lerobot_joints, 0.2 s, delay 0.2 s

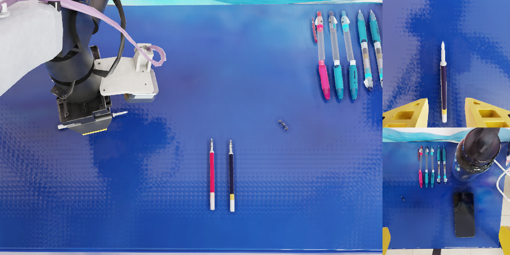R joints -13 76 98 -84 -6 -12, 270 -276 313, 47 0 -88, 0 -100 1, 93. L joints -13 104 67 -54 0 64, 305 162 40, -2 0 -100, -97 -24 2, 28. Camera 9 -1 714, 37 3 -93, 1 -100 -3
{"right_j1.pos": -13.4, "right_j2.pos": 76.5, "right_j3.pos": 98.4, "right_j4.pos": -84.2, "right_j5.pos": -6.1, "right_j6.pos": -12.0, "right_grip.pos": 100, "left_j1.pos": -12.6, "left_j2.pos": 103.7, "left_j3.pos": 67.3, "left_j4.pos": -54.4, "left_j5.pos": -0.1, "left_j6.pos": 63.7, "left_grip.pos": 30}

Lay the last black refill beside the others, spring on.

{"right_j1.pos": -13.4, "right_j2.pos": 76.5, "right_j3.pos": 98.4, "right_j4.pos": -84.2, "right_j5.pos": -6.1, "right_j6.pos": -12.0, "right_grip.pos": 100, "left_j1.pos": -13.7, "left_j2.pos": 106.7, "left_j3.pos": 65.4, "left_j4.pos": -49.3, "left_j5.pos": -0.1, "left_j6.pos": 62.6, "left_grip.pos": 32}
